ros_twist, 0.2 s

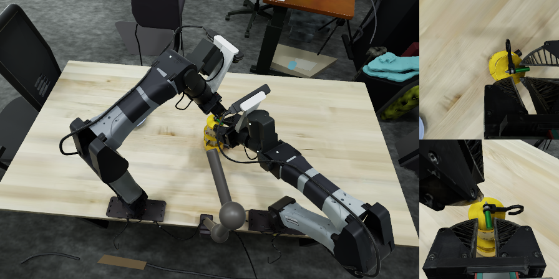R 275 -20 196, 64 62 -45, 70 -72 -1, 23. L 290 1 257, 31 -35 -89, -74 -67 1, 20. Camera -170 -8 846, 50 3 -87, 9 -100 2

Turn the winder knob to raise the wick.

right_twist: {linear: {x: -0.038, y: -0.046, z: 0.048}, angular: {x: 0.05, y: -0.06, z: -0.01}}
right_gripper: {position: 0.024}
left_twist: {linear: {x: -0.035, y: 0.040, z: 0.104}, angular: {x: -0.16, y: -0.20, z: 0.03}}
left_gripper: {position: 0.021}
